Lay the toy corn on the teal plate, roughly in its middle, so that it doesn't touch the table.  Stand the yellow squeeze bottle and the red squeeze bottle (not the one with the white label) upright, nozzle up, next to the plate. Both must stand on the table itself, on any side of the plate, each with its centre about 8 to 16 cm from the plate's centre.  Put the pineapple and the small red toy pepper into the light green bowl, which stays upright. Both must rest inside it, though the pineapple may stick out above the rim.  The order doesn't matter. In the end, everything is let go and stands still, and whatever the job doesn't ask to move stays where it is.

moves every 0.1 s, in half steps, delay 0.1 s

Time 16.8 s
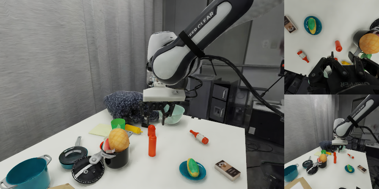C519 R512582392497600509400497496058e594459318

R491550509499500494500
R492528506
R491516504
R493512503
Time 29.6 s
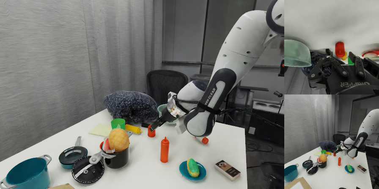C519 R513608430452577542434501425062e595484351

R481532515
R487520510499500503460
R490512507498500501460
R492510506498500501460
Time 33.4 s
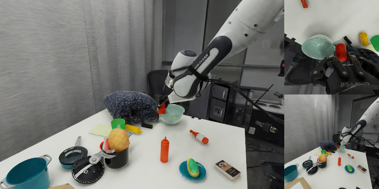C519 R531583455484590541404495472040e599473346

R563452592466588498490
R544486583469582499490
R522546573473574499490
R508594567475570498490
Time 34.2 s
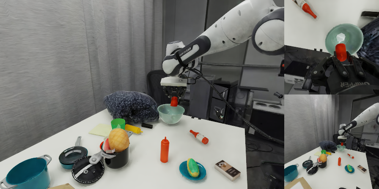C519 R549591473511598519406504533040e595494357

R475614527500506509490
R471598524502504510490
R470578522503504512490
R471564519503504512490
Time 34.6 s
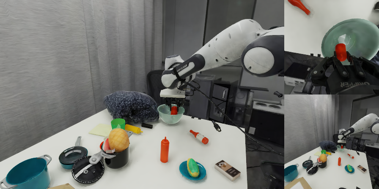C519 R550606476512598518406505534040e594506361

R472542515503504512490
R470526511501504513490
R470518507501504513514
R470516502501504513514
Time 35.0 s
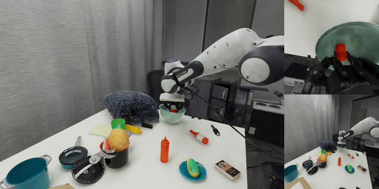C519 R550609478512597519406505534040e594510362

R473518499500504511514
R475520498500504511508
R478516499500504509500
R487512501501502506500
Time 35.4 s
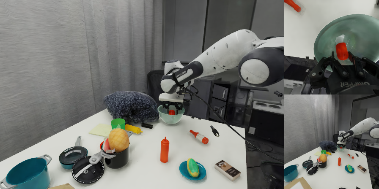C519 R548611477509598519406502535054e594512363

R493504503
hold
hold
hold
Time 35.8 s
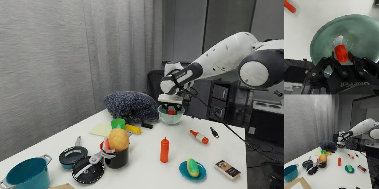C519 R547611478507598519407500536054e594513363

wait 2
R503500497
R503500497
R503500497
R503500497
R503500497
R500474489
R497446484
R479414463499496498500
R465390441497490499500
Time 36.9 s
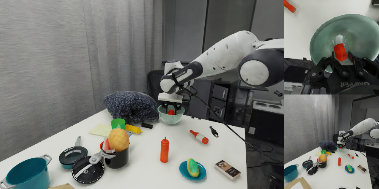C519 R545607478506598521407498536054e594509362

R436398406495476498500
R416416380493464494500
R403440361492456492506
R401456356494450492506
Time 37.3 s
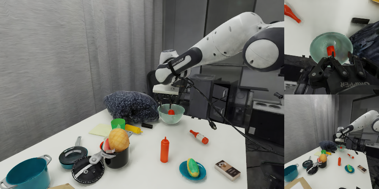C519 R530594466502598520403497523054e590498356

R402462360497448493508
R406462367497448493500
R401460371498448495505
R396460374498448496500
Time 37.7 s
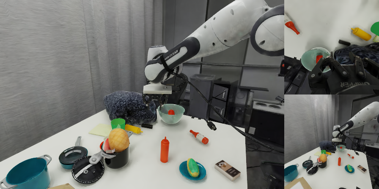C519 R511590446498599516400498499063e586490348

R397460377500448496500
R402460384502448495500
R406458387501448493505
R406458388501448493505
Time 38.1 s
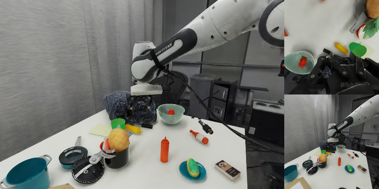C519 R491585427492599514403496474066e582487341

R411458393500450491506
R411458404500452491500
R426478428501458493500
R439498451503466492500
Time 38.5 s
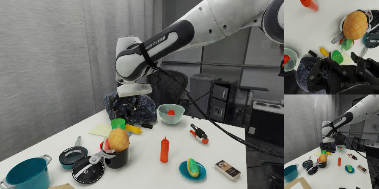C519 R475580408489599510412495452072e578487337

R463532486504478494500
R481558511506486493500
R495550522506492493500
R499532527506494495500
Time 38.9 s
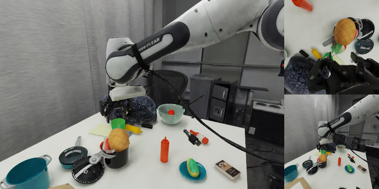C519 R470585403490599508416496445072e576490335

R499510527507496497500
R498496525507496497500
R500494524507496497500
R502496523507496497500
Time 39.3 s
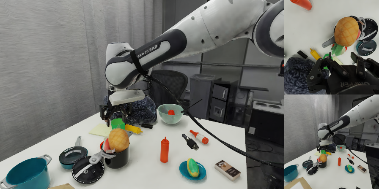C519 R469586404490599509417496445072e575493336

R504500518505496496500
R506504513
R505502506
R503502503
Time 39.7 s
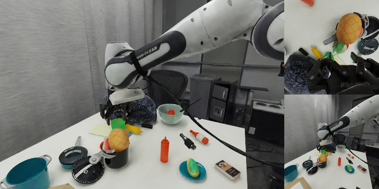C519 R470586406491599511418499443072e574494337

hold
hold
R501498497
hold
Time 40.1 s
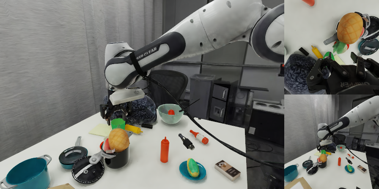C519 R470586406492599511418499443072e574495337

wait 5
R502508499509504496500
R502516499517508490500
R500524500527514486500
R497530497532516484500
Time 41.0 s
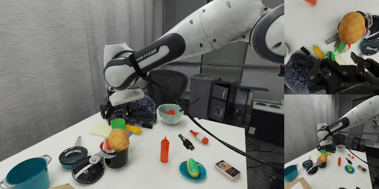C519 R470587407496599516417506445072e573496335

R496536500527514488500
R494538505521512493500
R495546518514508496500
R494552527509506500500
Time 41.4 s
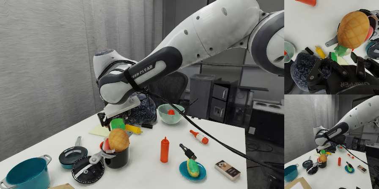C519 R471593406504596527415517449072e570499331

R496552526506506504500
R496548521506504504500
R491532515505504506500
R487516510505504506500
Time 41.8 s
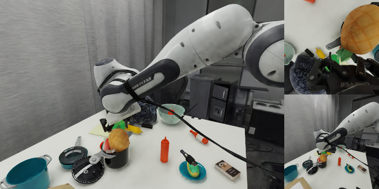C519 R473600408506596528415519450072e568503332

R484506509503504507500
R484500507503502507500
R485502507502502505460
R488504508502502505460
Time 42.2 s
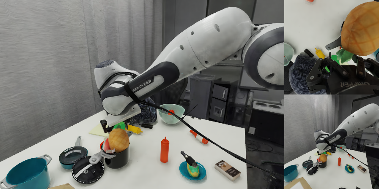C519 R472600409505596528415519451070e568504332

R490506507502502505460
R494506505502502504460
R496504502501502502460
R498500501500500500460
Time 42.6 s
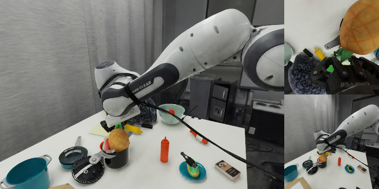C519 R471601409503596529414518452032e568504332

R499498498500500500468
R499498498500500500473
R504482500500500500475
R507466501500500500476
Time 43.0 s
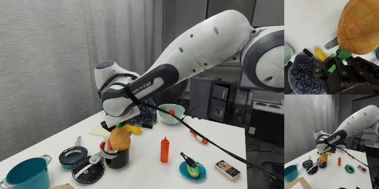C519 R471601410503596529414518452024e568504332

R510448502500500500476
R513436501
R522414499
R529400496
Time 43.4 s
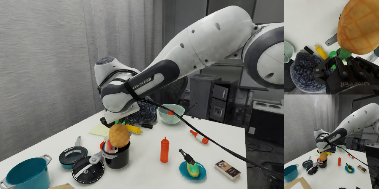C519 R469594412501595531414516452023e569502332

R536402493495500494490
R541410488494498492490
R539440485494496492490
R535468480494496492490
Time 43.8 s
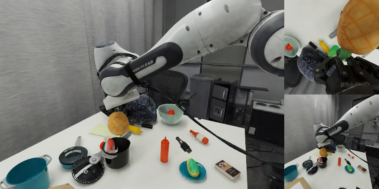C519 R470581413500595532413516454023e571497332

R532488479494496492490
R530498480494496492490
R529496481494496492490
R526494480495496494490
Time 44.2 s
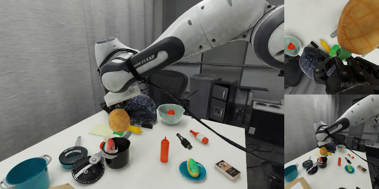C519 R471580413501595531413516453023e571494331

R522492481495498494490
R519496483496498495490
R513500485
R507506490
